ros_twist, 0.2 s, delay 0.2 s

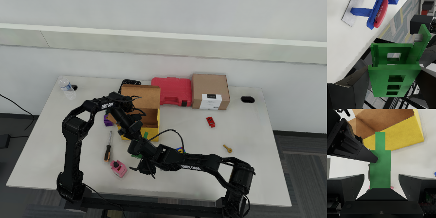R 208 67 257, 49 47 -74, -3 -83 -55, 62. L 251 98 245, -52 -64 -57, -24 -54 81, 52. Camera -138 -41 1136, 55 3 -84, 9 -100 2

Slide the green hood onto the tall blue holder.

right_twist: {linear: {x: 0.013, y: 0.008, z: -0.019}, angular: {x: 0.00, y: 0.00, z: 0.00}}
right_gripper: {position: 0.063}
left_twist: {linear: {x: 0.000, y: 0.000, z: 0.000}, angular: {x: 0.00, y: 0.00, z: 0.00}}
left_gripper: {position: 0.011}
